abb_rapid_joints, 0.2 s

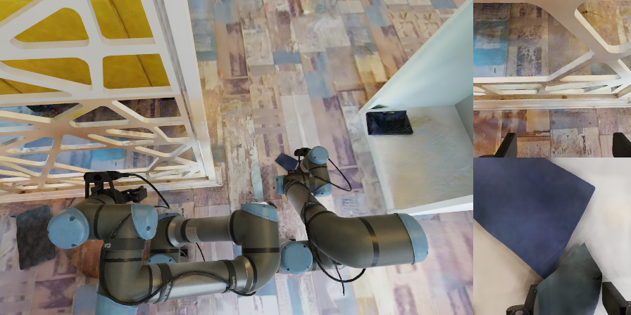R joints -90 -96 -139 -37 91 1, 365 -382 11, 0 0 -100, -3 -100 0, 59. L joints -4 -36 -108 -125 63 86, 262 306 425, 47 -3 -88, -2 -100 2, 87. Camera 60 3 1210, 34 -7 -94, -9 -100 4
T_ROB_R: MoveAbsJ [-90.3,-95.9,-138.8,-36.8,91.0,1.3], vmax, fine, tool0;
T_ROB_R: g_MoveTo 59.2;
T_ROB_L: MoveAbsJ [-4.2,-35.8,-107.7,-125.2,63.0,86.0], vmax, fine, tool0;
T_ROB_L: g_MoveTo 87.1;

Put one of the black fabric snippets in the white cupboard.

T_ROB_R: g_MoveTo 18.7;
